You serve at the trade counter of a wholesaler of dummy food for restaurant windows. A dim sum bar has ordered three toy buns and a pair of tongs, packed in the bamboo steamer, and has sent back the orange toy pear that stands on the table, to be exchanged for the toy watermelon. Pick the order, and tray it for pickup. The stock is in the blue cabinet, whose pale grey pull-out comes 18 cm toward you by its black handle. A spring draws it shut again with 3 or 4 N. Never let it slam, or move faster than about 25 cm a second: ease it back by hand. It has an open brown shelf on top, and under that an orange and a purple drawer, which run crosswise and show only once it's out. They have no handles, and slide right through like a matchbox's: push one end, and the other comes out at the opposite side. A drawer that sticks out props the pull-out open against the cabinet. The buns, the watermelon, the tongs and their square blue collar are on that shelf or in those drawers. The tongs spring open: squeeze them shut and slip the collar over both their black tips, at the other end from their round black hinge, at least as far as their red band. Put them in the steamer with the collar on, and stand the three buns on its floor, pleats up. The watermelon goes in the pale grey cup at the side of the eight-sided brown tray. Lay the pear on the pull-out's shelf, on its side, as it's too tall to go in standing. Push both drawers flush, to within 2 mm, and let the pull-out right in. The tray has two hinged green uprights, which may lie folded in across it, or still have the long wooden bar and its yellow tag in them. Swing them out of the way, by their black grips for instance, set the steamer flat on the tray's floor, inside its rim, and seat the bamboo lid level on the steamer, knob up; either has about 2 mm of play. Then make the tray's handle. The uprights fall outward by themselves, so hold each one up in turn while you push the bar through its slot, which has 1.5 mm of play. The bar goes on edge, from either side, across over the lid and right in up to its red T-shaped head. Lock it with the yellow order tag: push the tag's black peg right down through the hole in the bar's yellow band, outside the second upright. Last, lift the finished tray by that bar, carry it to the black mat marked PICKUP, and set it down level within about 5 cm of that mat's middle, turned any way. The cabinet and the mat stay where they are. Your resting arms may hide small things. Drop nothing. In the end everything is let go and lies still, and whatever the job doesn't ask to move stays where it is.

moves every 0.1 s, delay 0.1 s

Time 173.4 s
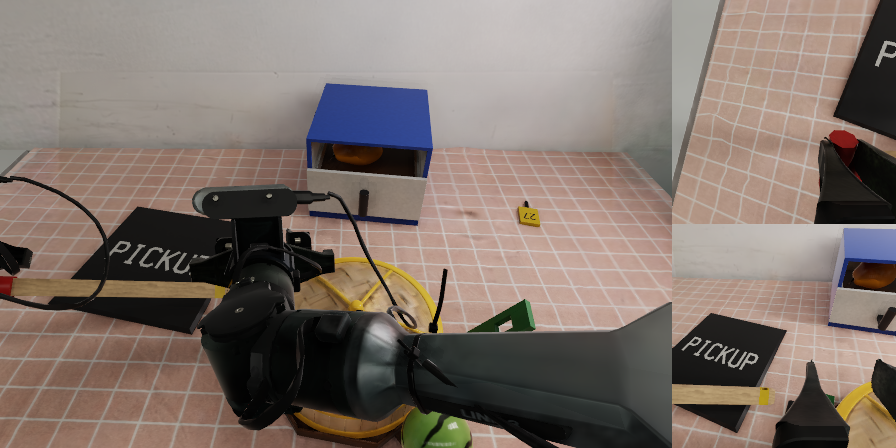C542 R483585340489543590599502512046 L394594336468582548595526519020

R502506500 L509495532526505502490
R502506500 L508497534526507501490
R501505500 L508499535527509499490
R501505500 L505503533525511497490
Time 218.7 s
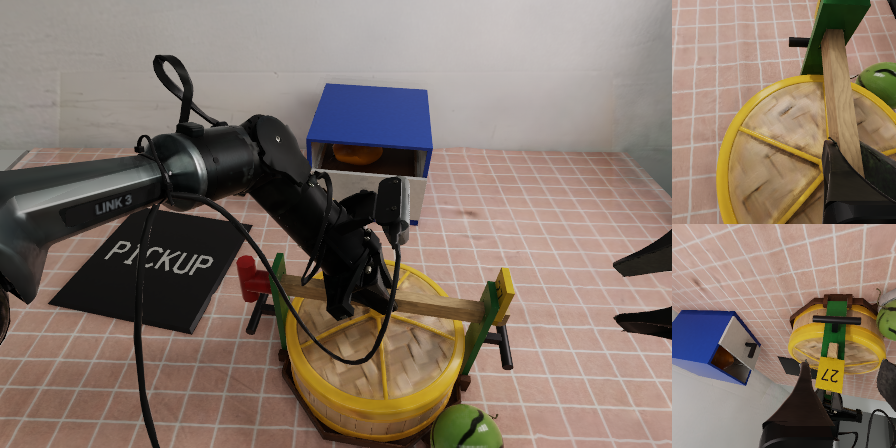C542 R572577313449576540464524410055 L520594324560579487484497401014

L503474500504500497490
L503474501504500497490
L503474501504500497490
L503476500503500496490
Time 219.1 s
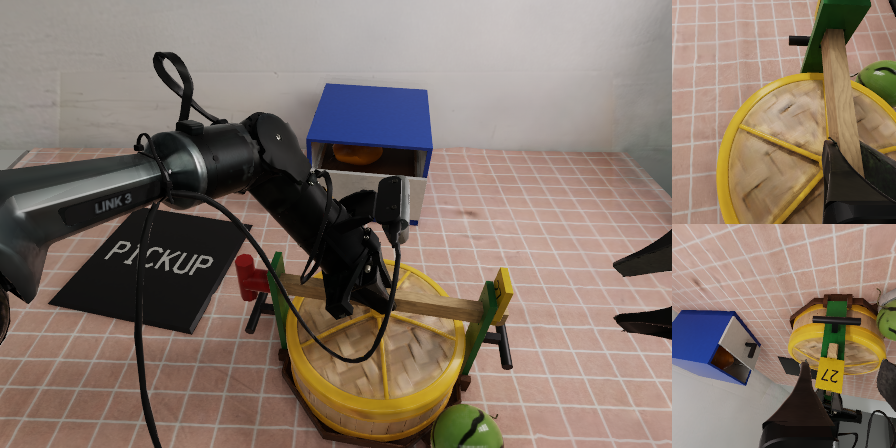C542 R572577313449576540464524410055 L519594324559580487483496401014

L504478500503500496490
L505481501503500496490
L505485502503500496490
L504491502502499497490
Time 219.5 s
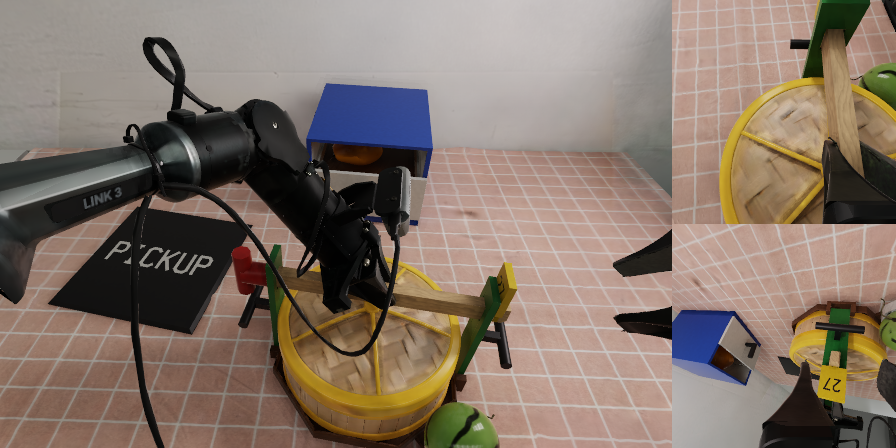C542 R572577313449576540464523410055 L519590323559580488482498402014

L503496501
L502499501
L502501501
hold
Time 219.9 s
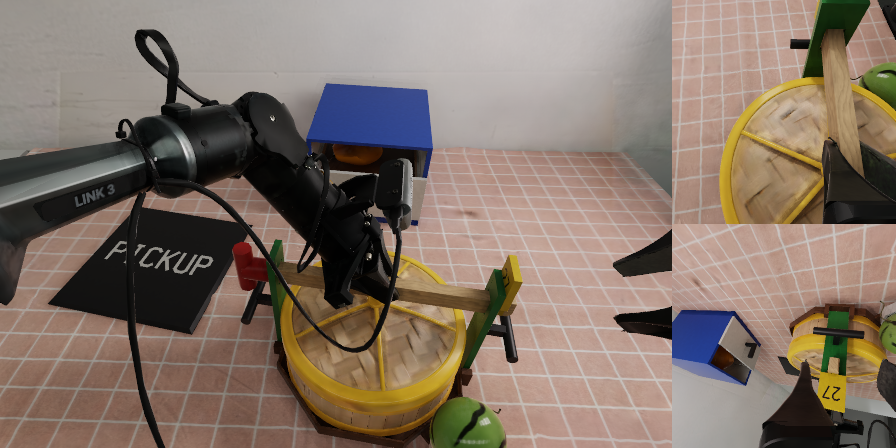C542 R572577313449576540464523410055 L520588323561579488482499402014

hold
hold
hold
hold
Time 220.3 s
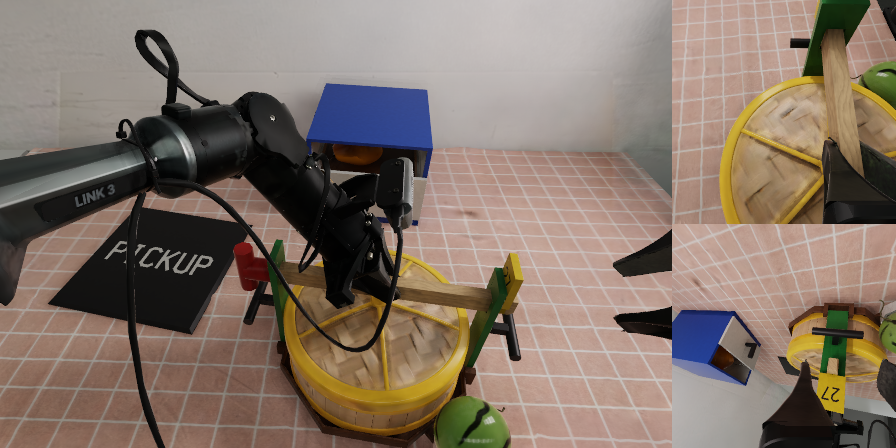C542 R572577313449576540464523410055 L520588324561578489483499401014

hold
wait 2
L486501508500496500490
L473501515500491500490
L472501516500491500490
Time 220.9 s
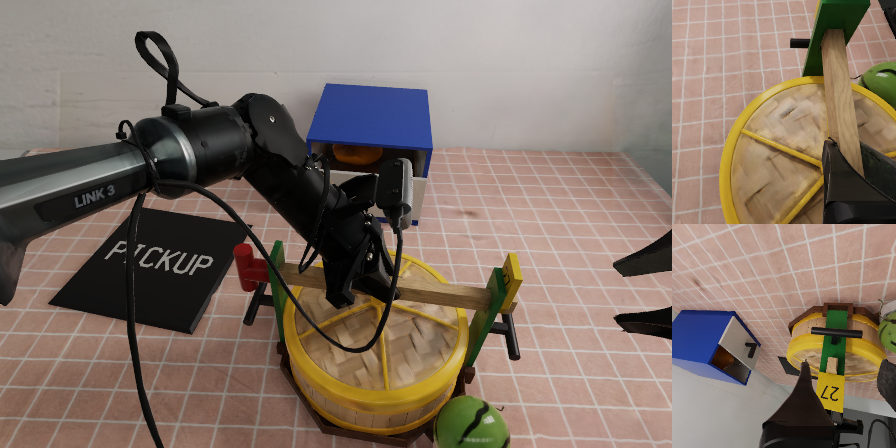C542 R572577313449576540464523410055 L519589324561578489484499401014

L467498520501489500490
L464497522501488500490
L468497518501490500490
L468497518501489500490
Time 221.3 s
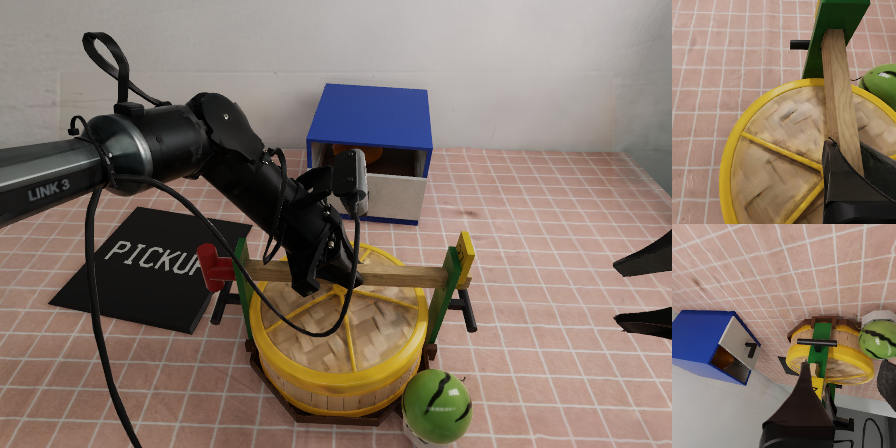C542 R572577313449576540464523410055 L508589330562579497497498400014

L466497519501488500490
L470497515500490500490
L468497516500490500490
L464498519500489500490
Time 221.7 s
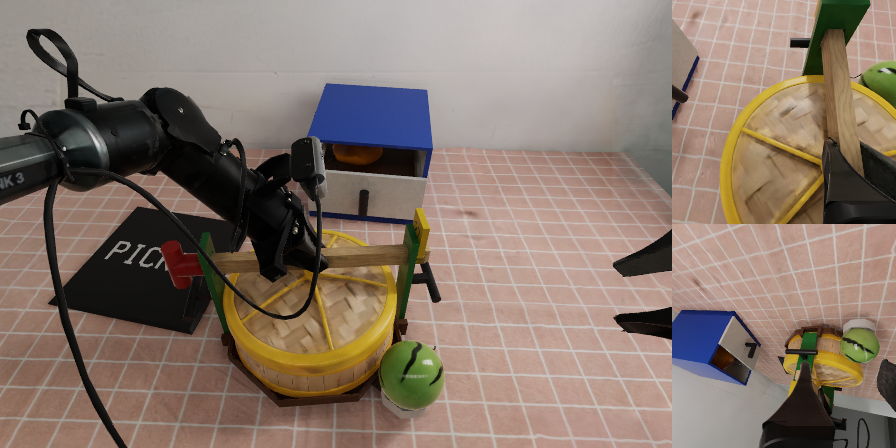C542 R572577313449576540464523410055 L499589336562579504509499400014

L470498516500490500490
L467498517500489500490
L464498519500488500490
L470498515500490500490
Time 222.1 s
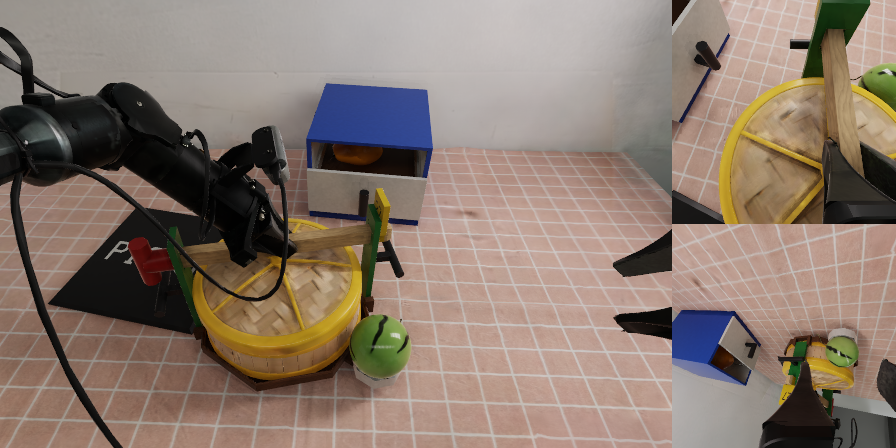C542 R572577313449576540464523410055 L488589342561579512520499402014

L468498516500489500490
L464498518500487500490
L469498515500489500490
L467498517500488500490
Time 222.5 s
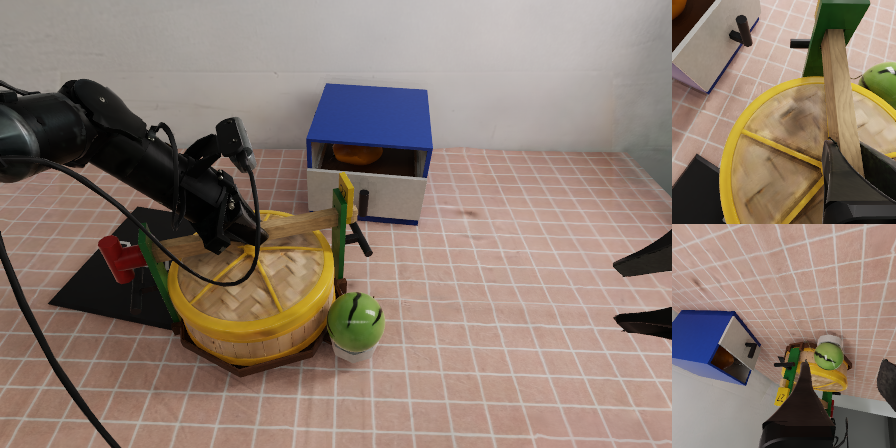C542 R572577313449576540464523410055 L478589348559579519532499405014

L464498520500487501490
L469498517500489501490
L467498519500489501490
L462500521500488501490
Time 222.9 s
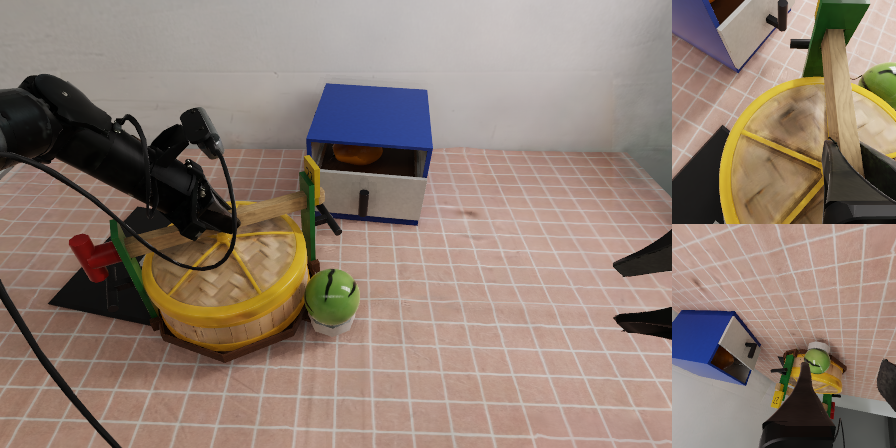C542 R572577313449576540464523410055 L468588353556578526543499410014

L467502518499489501490
L464502519499488501490
L461501521499487502490
L466501518500489502490
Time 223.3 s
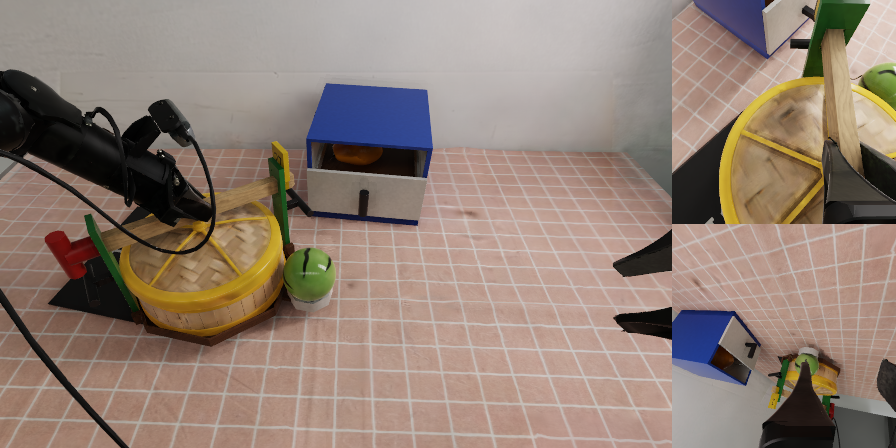C542 R572577313449576540464523410055 L459588358553578532554499416014

L464501519500489502490
L460500521500488502490
L465500518500489502490
L462500519500488502490
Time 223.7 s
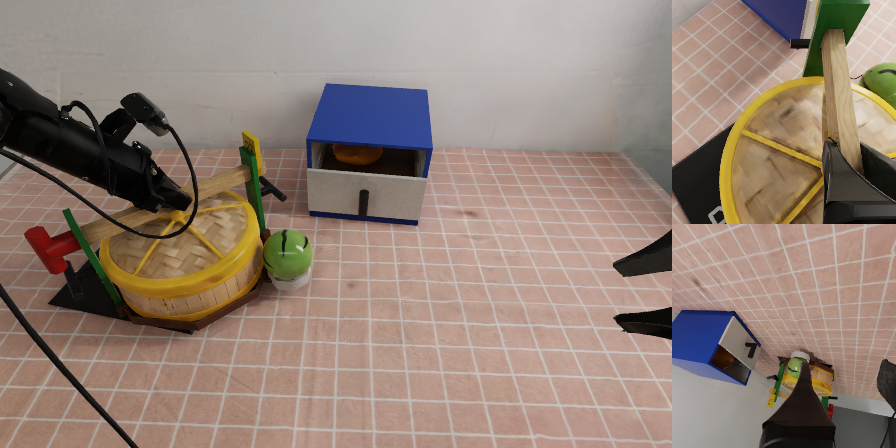C542 R572577313449576540464523410055 L449588364549579538563498423014

L459500520500487502490
L464499518500489502490
L466501517500489502490
L467502517501490502490
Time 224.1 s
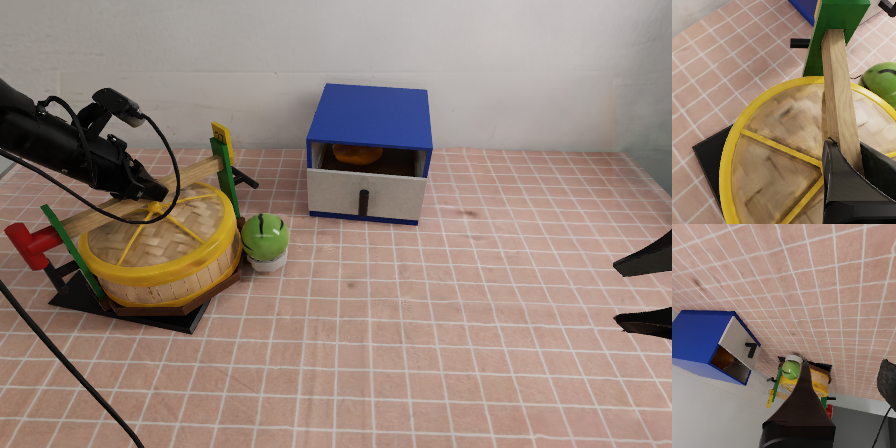C542 R572577313449576540464523410055 L438589370544579543572498431014

L475506512501492502490
L484509508501495502490
L489510504501497502490
L493511502
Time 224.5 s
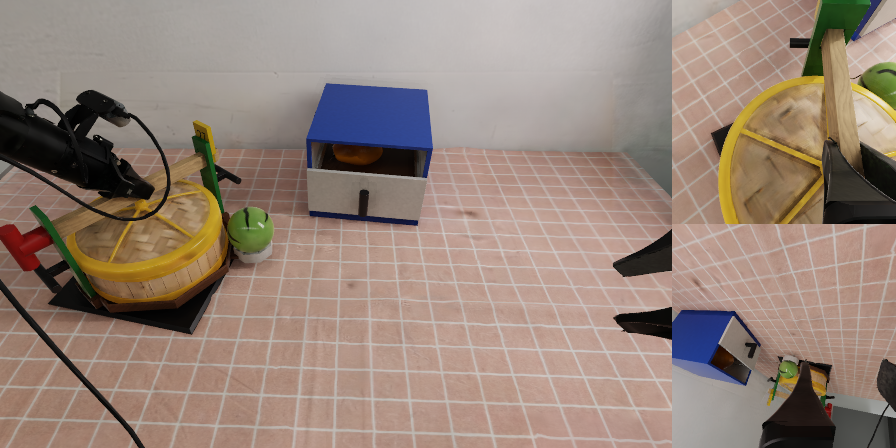C542 R572577313449576540464523410055 L432591373540579546577498436014

L494510502
L494510502
L494509501
L493508500
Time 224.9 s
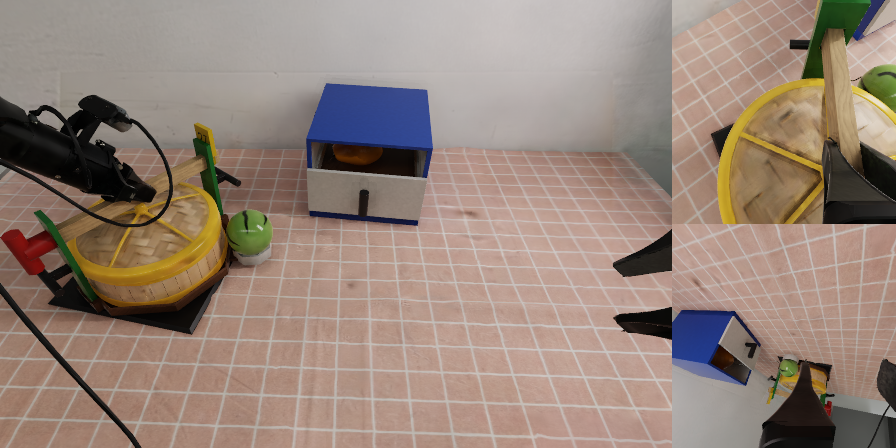C542 R572577313449576540464523410055 L433593373540579547577499436014

L493508500499499502527
L493508500499499502527
L494509499498499502520
L493525494494500502500
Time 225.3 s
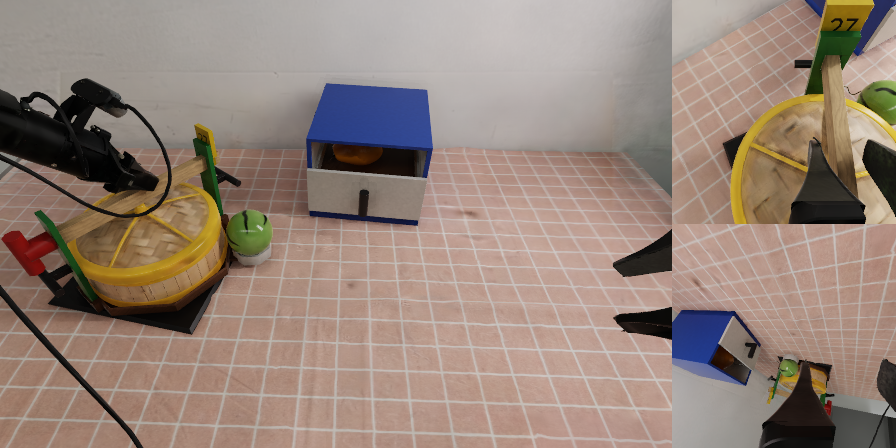C542 R572577313449576540464523410055 L433586376540575553578503437038

L494531492492500502500
L495528493492501502500
L497521495494501501500
L498511497497501501500
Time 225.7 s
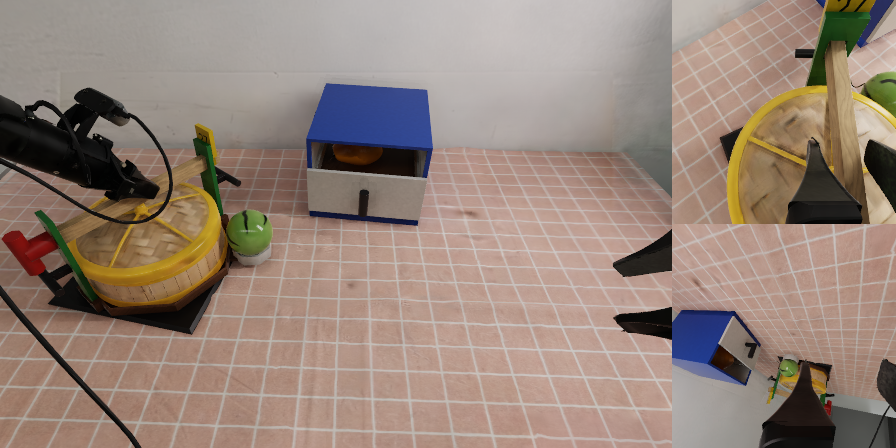C542 R572577313449576540464523410055 L432591375539578550578501437039

L500504497
L501483498
L501464498
L501449498
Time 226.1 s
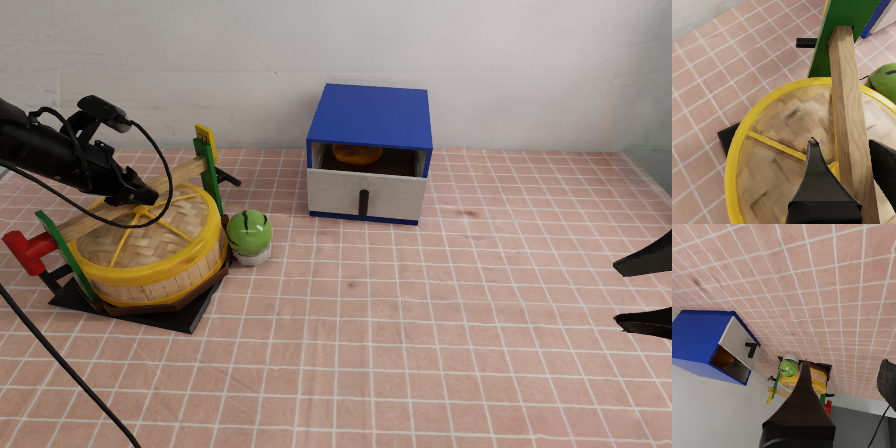C542 R572577313449576540464523410055 L431592374538579548577501437039

L502442497
L501457497
L501475497
L501488498
